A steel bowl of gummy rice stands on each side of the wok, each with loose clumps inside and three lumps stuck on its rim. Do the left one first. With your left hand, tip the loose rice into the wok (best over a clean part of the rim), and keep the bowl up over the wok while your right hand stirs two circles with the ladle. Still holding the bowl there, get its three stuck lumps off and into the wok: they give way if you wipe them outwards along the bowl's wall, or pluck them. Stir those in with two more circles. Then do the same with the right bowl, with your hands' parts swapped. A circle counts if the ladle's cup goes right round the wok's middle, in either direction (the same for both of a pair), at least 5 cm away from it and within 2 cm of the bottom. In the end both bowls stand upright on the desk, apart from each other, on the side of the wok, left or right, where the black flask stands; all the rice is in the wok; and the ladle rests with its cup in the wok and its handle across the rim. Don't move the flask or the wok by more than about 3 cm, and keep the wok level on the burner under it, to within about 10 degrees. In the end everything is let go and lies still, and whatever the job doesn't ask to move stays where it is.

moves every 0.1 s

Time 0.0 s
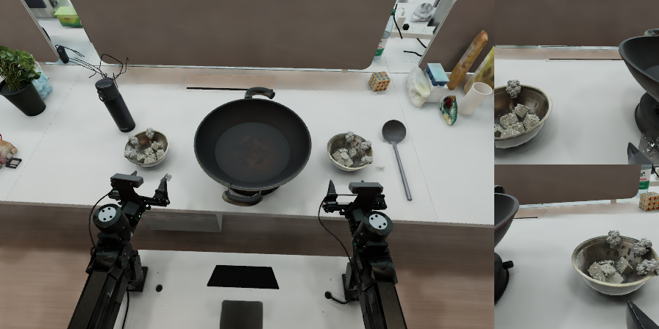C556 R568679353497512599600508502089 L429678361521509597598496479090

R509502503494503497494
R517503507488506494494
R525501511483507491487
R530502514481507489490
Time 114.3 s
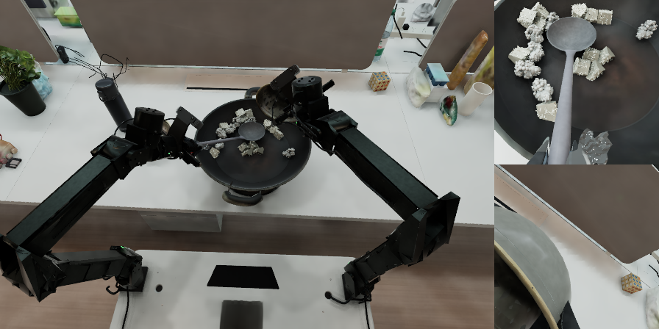C556 R535639401503538592579442521005 L466659372555565553571497430015

L469486482493494508490
L472485478493496508490
L477486473492498509490
L481487469491499509490
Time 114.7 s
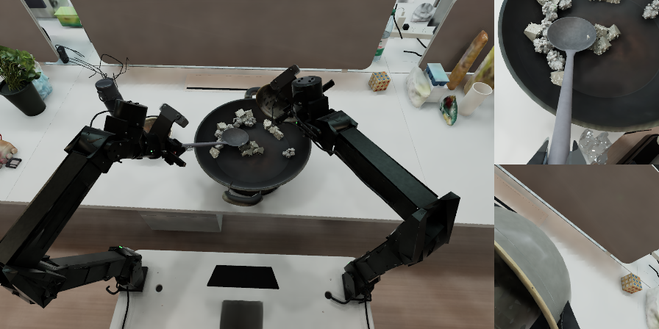C556 R535639401503538592579442521005 L457652364547573549574498432015

L488489468492502508490
L495490467492505508490
L502494469494508506490
L508497473496510505490
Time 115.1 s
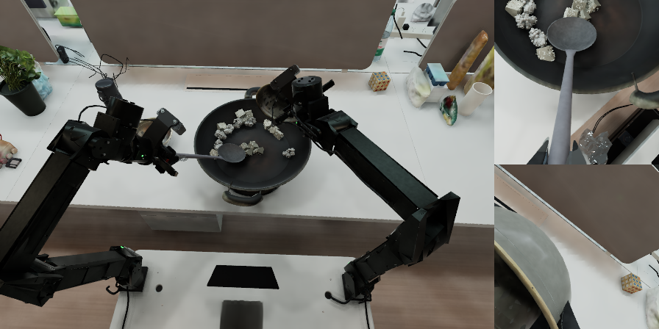C556 R535639401503538592579442521005 L456648354545580541569498428015

L514502479499510502490
L518504484502510499490
L522509493504509496490
L525511500505508494490
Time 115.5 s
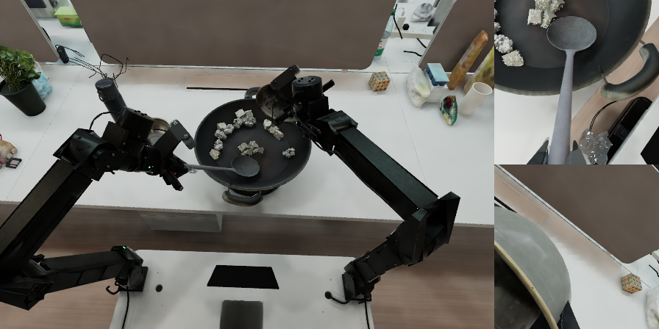C556 R535639401503538592579442521005 L464651348552578534557498418015

L528513508506506492490
L529515513506504491490
L526515520506501490490
L524514525506499490490
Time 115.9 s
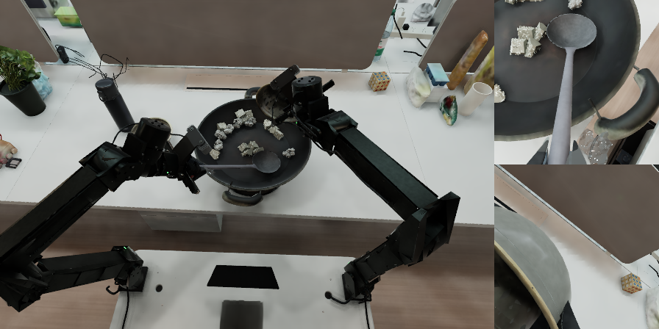C556 R535639401503538592579442521005 L474658352562569537552498415015

L519512530506497492490
L514510532506495493490
L507507529504494494490
L503503525503494495490
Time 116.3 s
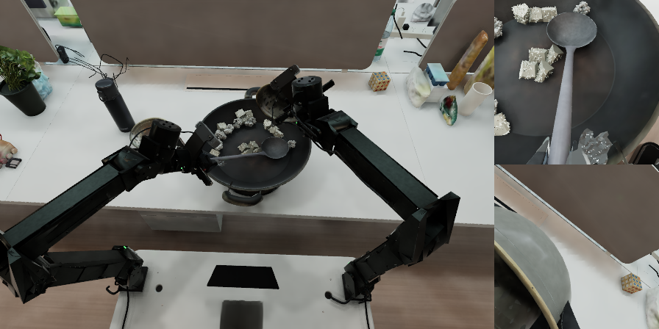C556 R535639401503538592579442521005 L479663363565562543556498417015

L509502509503490497490
L517501495504486498490
L522501485505481497490
L524503483504478497490
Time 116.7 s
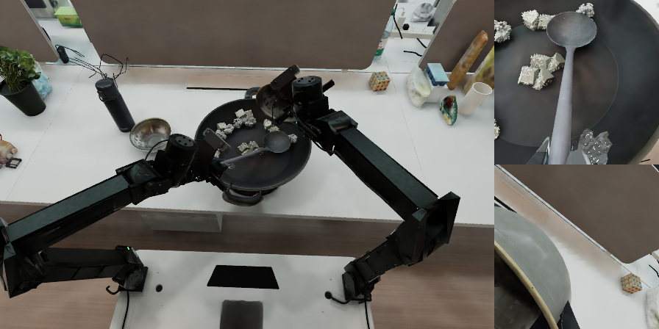C556 R535639401503538592579442521005 L486664359558559557569502428015

L525504484504475497490
L527505485505474497490
L529506486505472497490
L531505487506471496490
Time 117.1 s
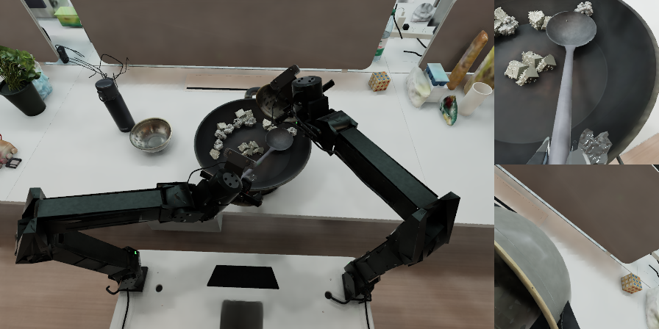C556 R535639401503538592579442521005 L499667351540553575587504451015

L532505489506470496490
L531505491506471497490
L528504495506472497490
L523503497507473498490
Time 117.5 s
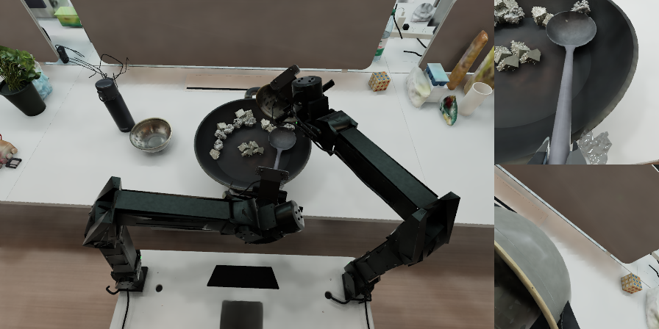C556 R535639401503538592579442521005 L516671345517549586598500480015

L517502499508476500490
L512501500508479502490
L504500501508485502490
L497501501507491503490
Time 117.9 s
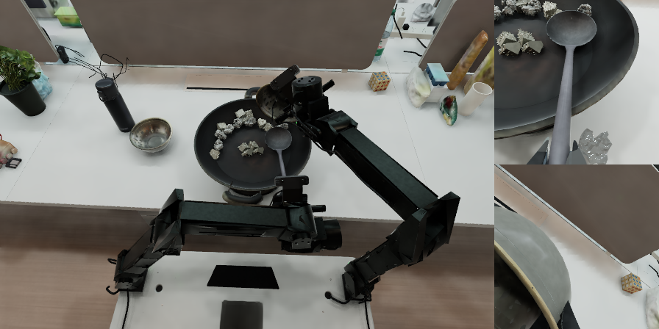C556 R535639401503538592579442521005 L524674344498545589600498503015

L494498502505496504490
L494497501504499504490
L494497500503500504527
L494497501503500505527
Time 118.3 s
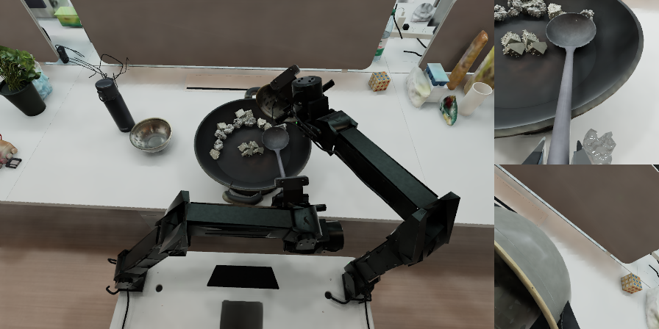C556 R535639401503538592579442521005 L524674344496544590600498506029

L495497501502500504520
L494496501502500504500
L495496501503500504500
L495496501503500504500
L495496501503500504500
L495496501503500504500
L494496501503500504500
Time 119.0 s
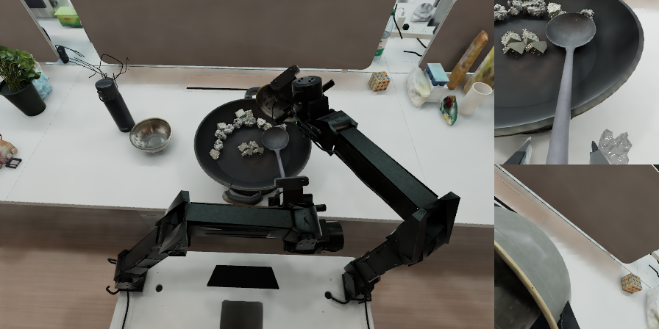C556 R535639401503538592579442521005 L524674344496544590600498506040

L495496501503500504500
L496496501503500504500
L496496501503500503500
L496496501503500503500
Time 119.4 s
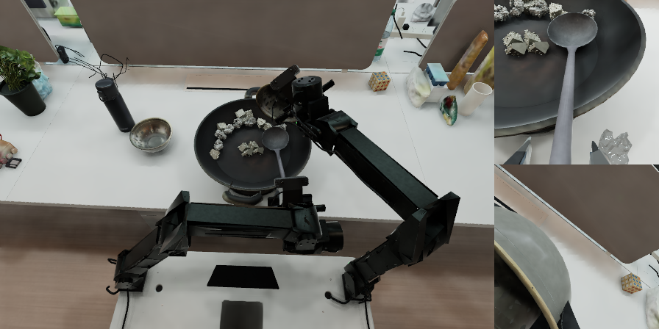C556 R535639401503538592579442521005 L523674344495544590600499506040

L497496501503500503500
L497496501503500503500
L497496501503500503500
L496496501503500503500
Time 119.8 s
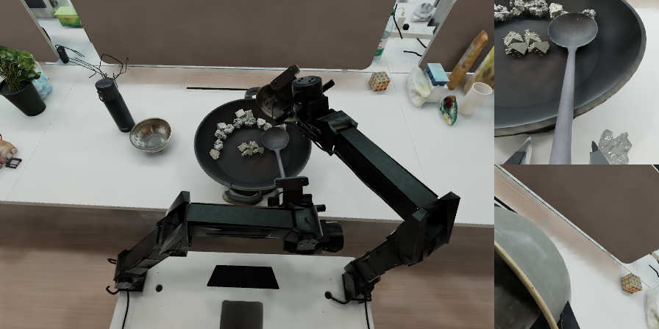C556 R535639401503538592579442521005 L523674344495544590600499506040

L496496501503500503500
L497496502503500503500
L497496502503500503500
L497483499504500499500
L497470497506500496500
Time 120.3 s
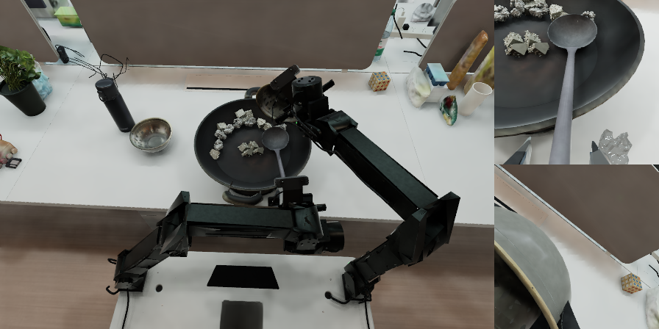C556 R535639401503538592579442521005 L524672343496543590600497506040

L484462498499500495505
L470459500490500495505
L450474505476500498509
L436494509467501503507
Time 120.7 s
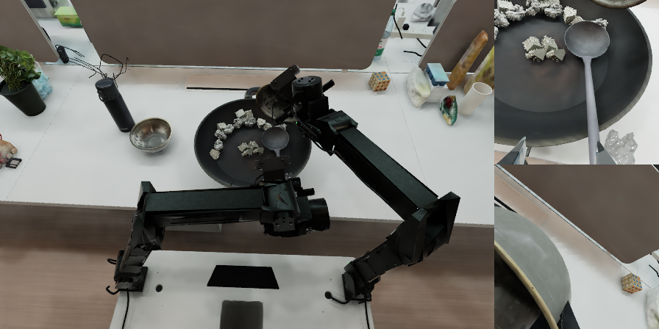C556 R535639401503538592579442521005 L512660344499561579599489509049

R490502497498501505495 L431502510467503503510
R481505495497501511495 L432501508470504500507
R466509490494502520495 L434498506475504496510
R459513486491504525495 L434498505479504494508
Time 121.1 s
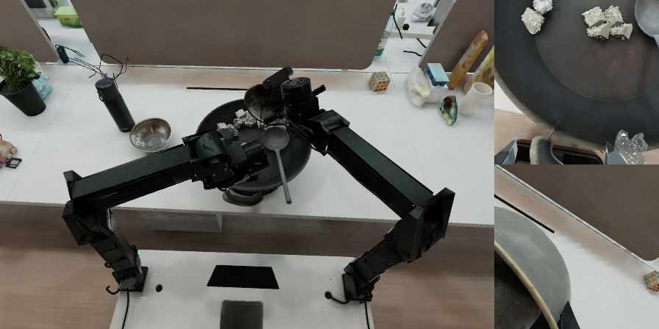C556 R528640399498541591586453522005 L488660349502584554599490512060

R449515481488505529495 L434498504485503491511
R446516478487507531495 L434498504489502490508
R445518474486508530495 L437498503495501489511
R446518472485509528495 L439499502499499489507
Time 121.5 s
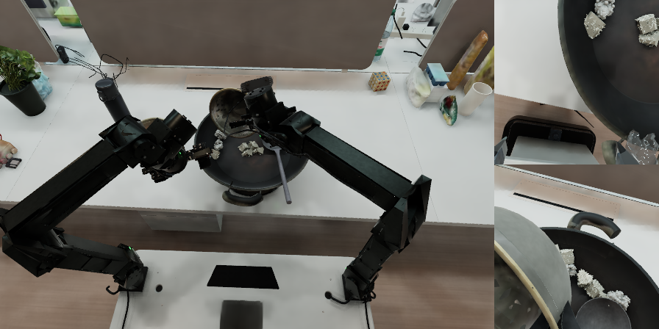C556 R503645390484552584598496521005 L459658352517590540595474517075

R448519471485510526495 L443499502504498491510
R449519470485511525495 L446500502508497493507
R451521468485512524495 L449501502511495496508
R452521467485513523495 L451501502513494498506
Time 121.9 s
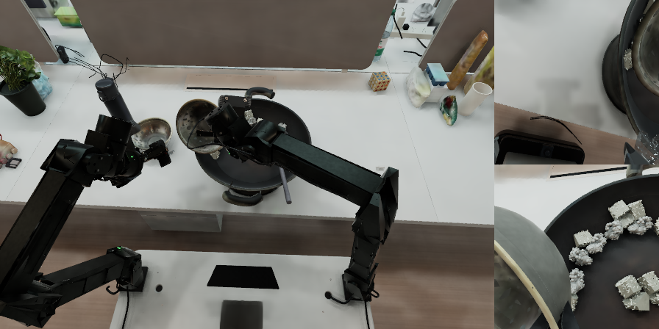C556 R481652378475560576595530508005 L436658353521583552590462523086

R453523467484515522495 L453501502515493502500
R454524466483516521495 L454500502516493505500
R457528466483517520495 L454500502516492508500
R459530466483518520495 L453499502516492511500
